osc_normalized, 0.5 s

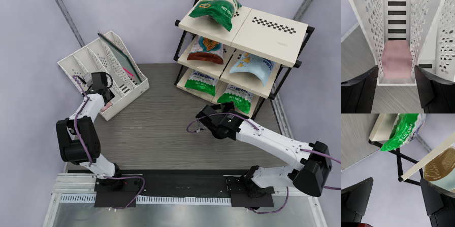R 263 -219 216, 70 -34 -63, 72 25 65, 86. L 395 421 123, 50 52 -69, 73 -68 1, 62. Camera -126 32 914, 49 3 -87, 1 -100 -2

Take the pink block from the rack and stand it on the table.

[0.000, 0.000, 0.000, 0.000, 0.000, 0.000, -1.00, 0.001, -0.001, 0.001, -0.002, 0.007, -0.003, -0.41]
